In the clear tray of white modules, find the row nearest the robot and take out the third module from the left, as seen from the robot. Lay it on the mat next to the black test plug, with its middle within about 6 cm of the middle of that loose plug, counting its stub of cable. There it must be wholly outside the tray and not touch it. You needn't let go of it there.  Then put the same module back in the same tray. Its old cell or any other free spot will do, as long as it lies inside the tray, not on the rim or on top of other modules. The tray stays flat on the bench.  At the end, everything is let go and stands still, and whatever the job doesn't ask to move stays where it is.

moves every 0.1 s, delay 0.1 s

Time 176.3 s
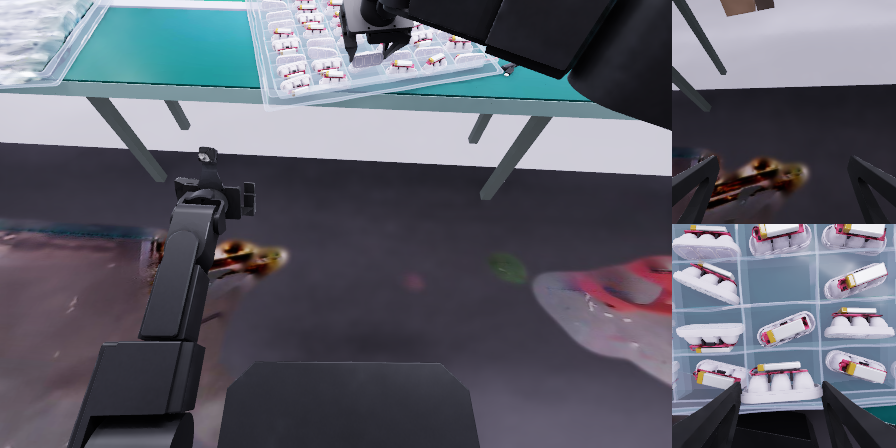C560 R515581386492593536598502518061e569524313 L440630350492553585599513501099e435607232

R504499500
R504499501
R504499501
R504499501
R504499501
R504499501
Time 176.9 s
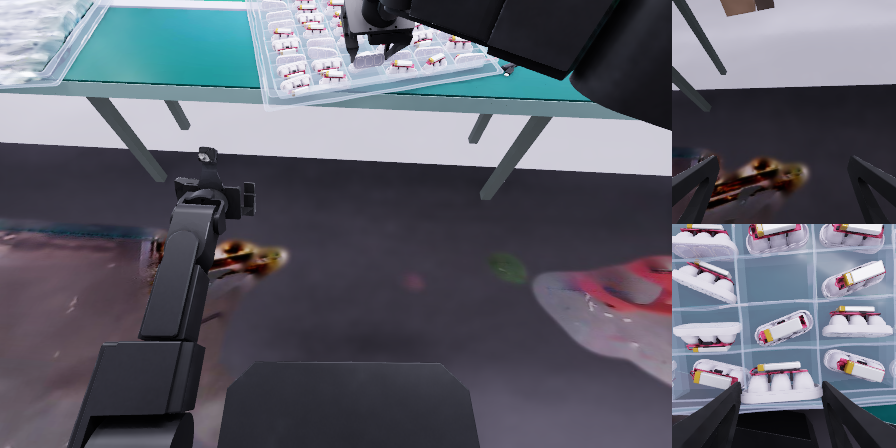C560 R515581386492593536598501518061e570524313 L440630350492553585599513501099e435607232

R503499500
R503499501
R502498501
R501498501
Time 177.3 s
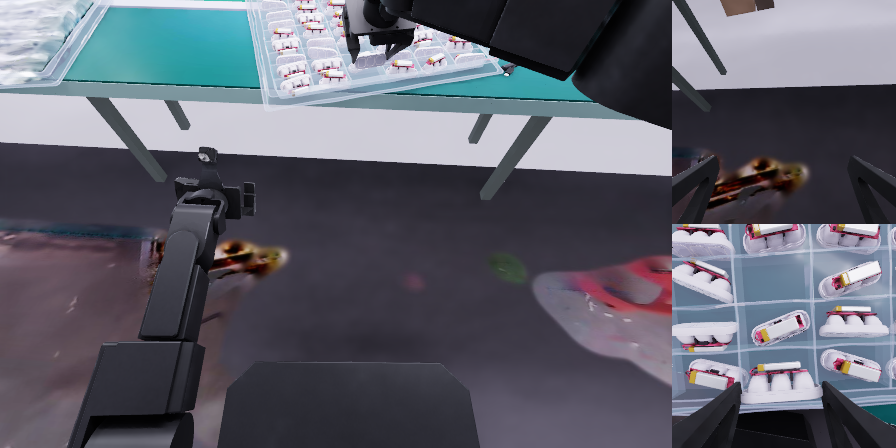C560 R516581386493593536598500518061e570524313 L440630350492553585599513501099e435607232

R502499501
R501498501
R502498501
R501498501
R501498501
R501498501
R501498501
R502499501
R501499501
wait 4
R501505500
R502511500
R502510499
R502513498
R502512500
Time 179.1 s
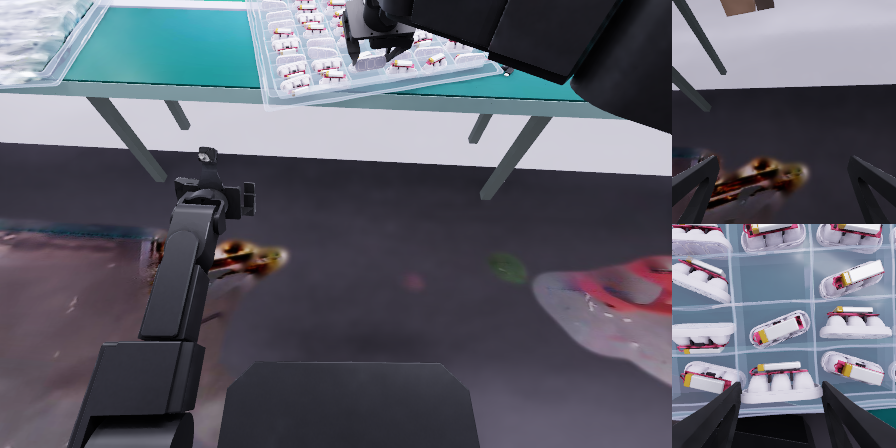C560 R516583386493593537598500518061e570525313 L440630350492553585599513501099e435607232

R502512500
R503511500
R502511500
R502511500
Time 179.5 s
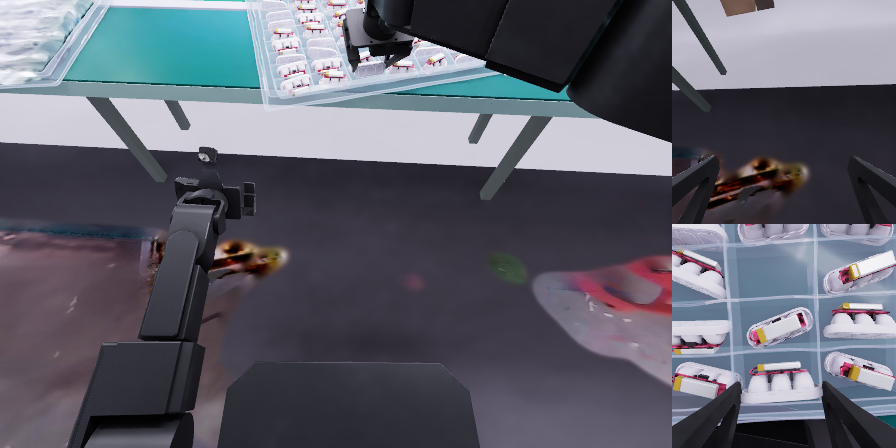C560 R516586386493593537598500519061e570527313 L440630350492553585599513501099e435607232

R501512500
R501509500
R500506500
R499503500
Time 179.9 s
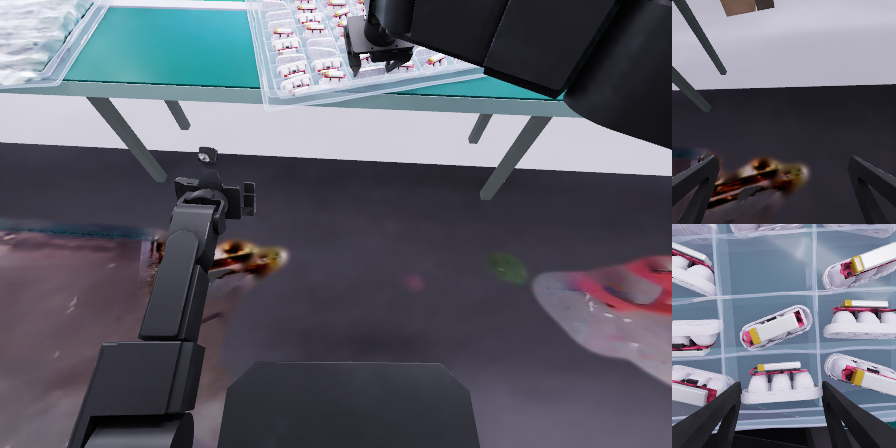C560 R517588386493593537598500518061e570528313 L440630350492553585599513501099e435607232

R499503500
R499503500
R499503500
R499503500
R500503500
R499503499
R499502499
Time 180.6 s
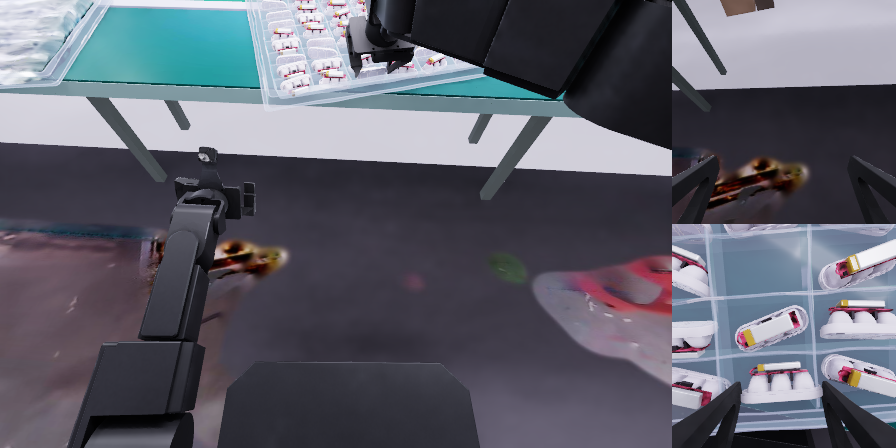C560 R517588386493593537598500518061e570528313 L440630350492553585599513501099e435607232

hold
hold
R499500500500500500514
R498500500500500500510
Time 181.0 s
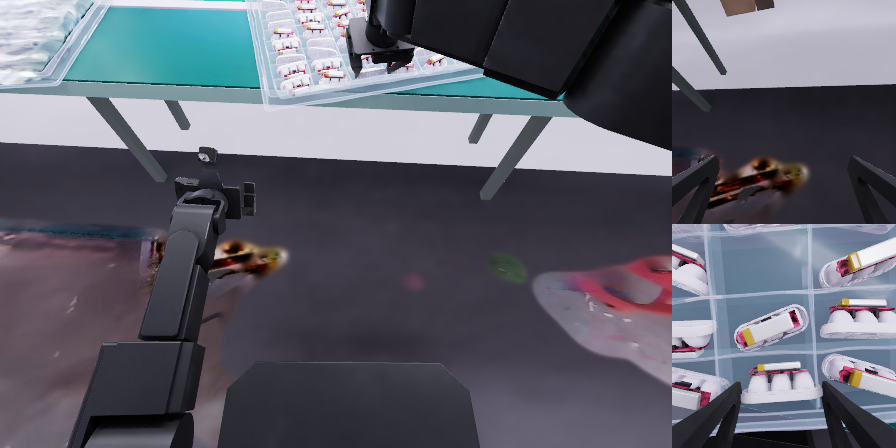C560 R517588386493593537598500518065e570528313 L440630350492553585599513501099e435607232

R498500500500500500506
hold
R498500500
R498500500
R498498500
R498497500
R498490501
R498483503
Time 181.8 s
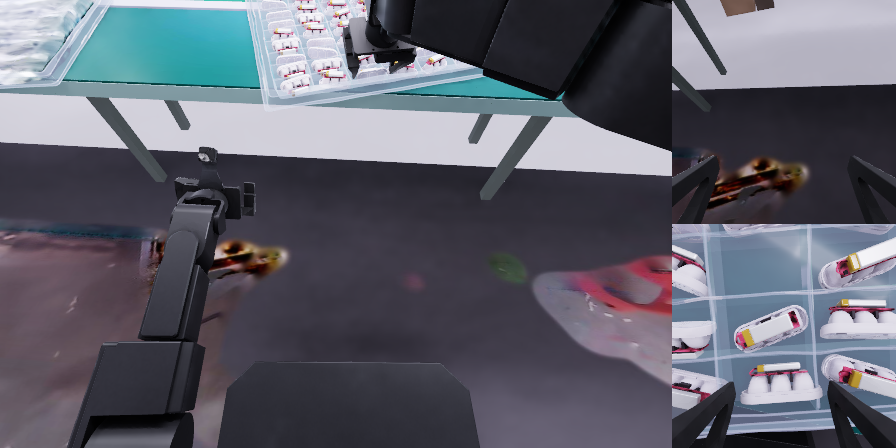C560 R517589386494593536598500517071e570527313 L440630350492553585599513501099e435607232

R497471504
R497459505
R498455499
R498457490
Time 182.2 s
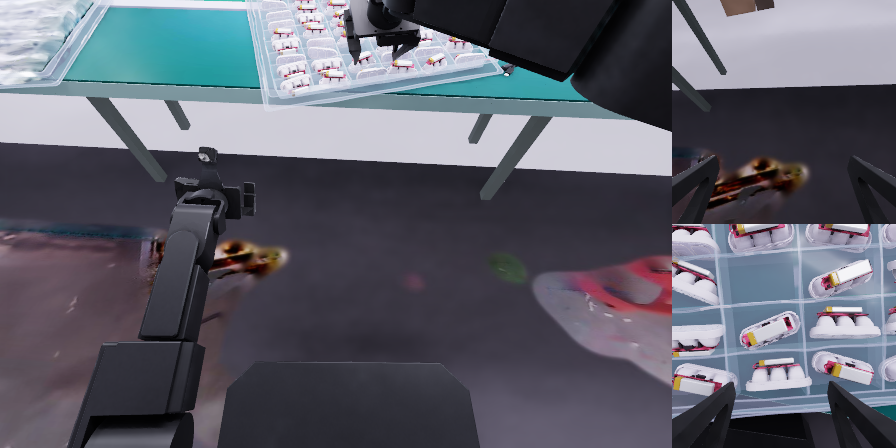C560 R517578387495593536599499516071e571523313 L440630350492553585599513501099e435607232

R500466482
R506472481
R505483487
R500490494
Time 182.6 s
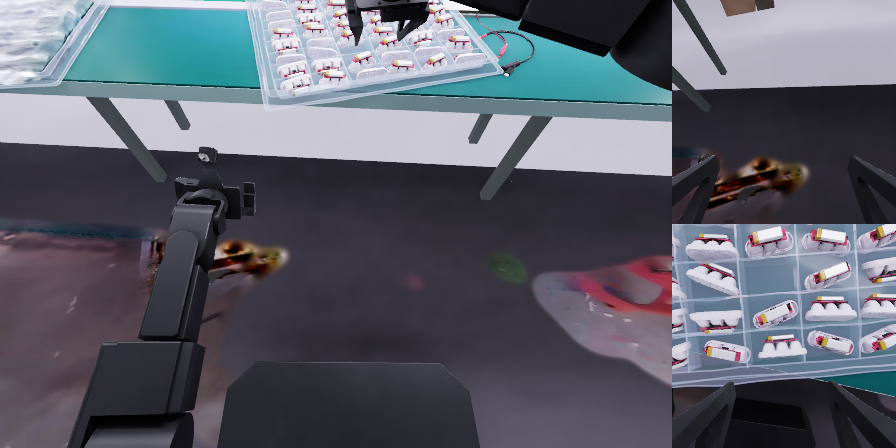C560 R518569381495593537598499517071e575518313 L440630350492553585599513501099e435607232

R499494498
R501494499
R501494499
R501494499
R501494499
R501494499
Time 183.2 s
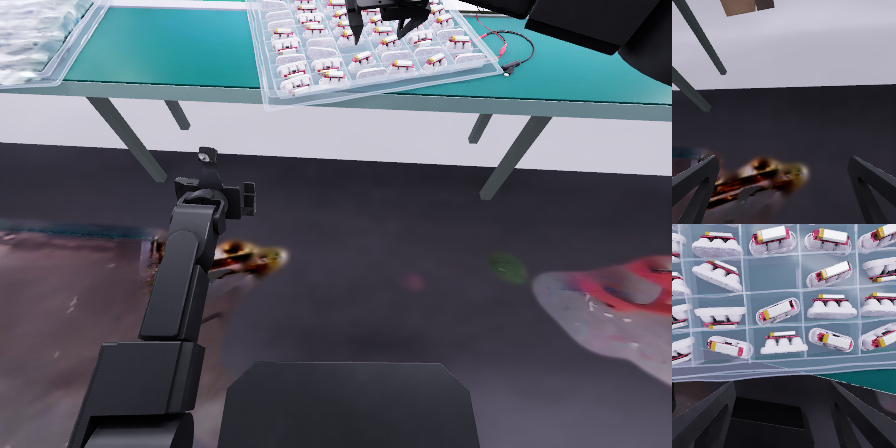C560 R517569380494593537598499518071e576517312 L440630350492553585599513501099e435607232

R502494500
R502496501
hold
hold
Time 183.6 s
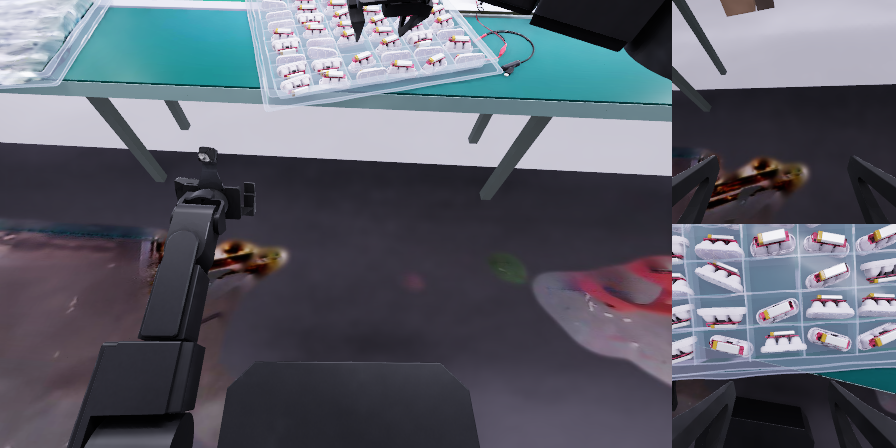C560 R518568380494593537598499518071e577517312 L440630350492553585599513501099e435607232

hold
hold
hold
hold
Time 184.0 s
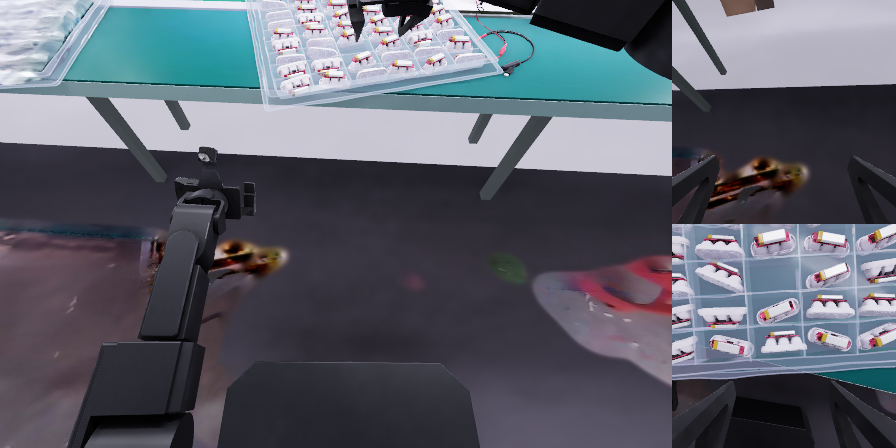C560 R518568380493593537598500518071e577517312 L440630350492553585599513501099e435607232

hold
hold
hold
hold
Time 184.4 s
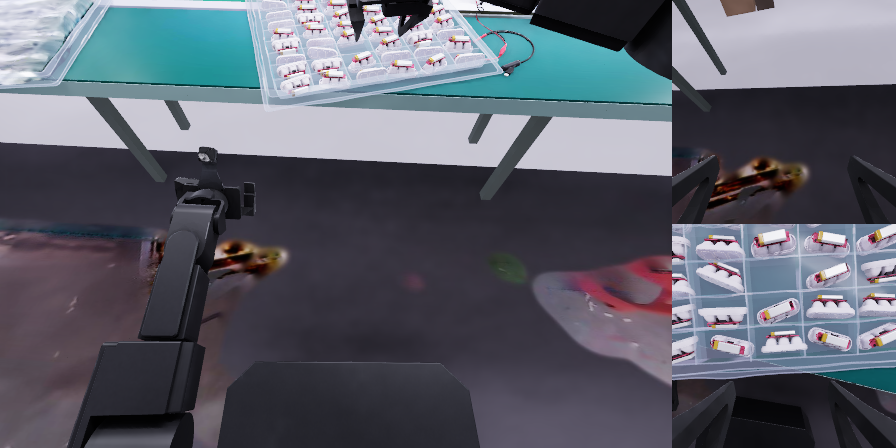C560 R517568380493593537598500518071e577517312 L440630350492553585599513501099e435607232

hold
hold
hold
hold
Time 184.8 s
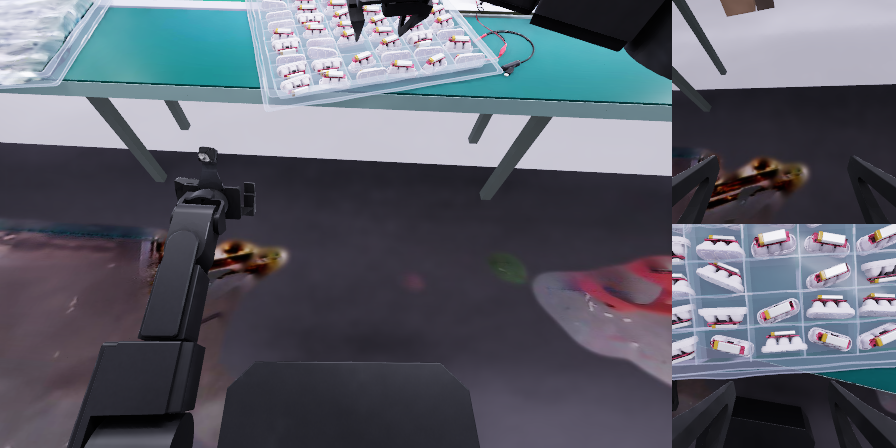C560 R517568380493593537598500518071e577517312 L440630350492553585599513501099e435607232

done
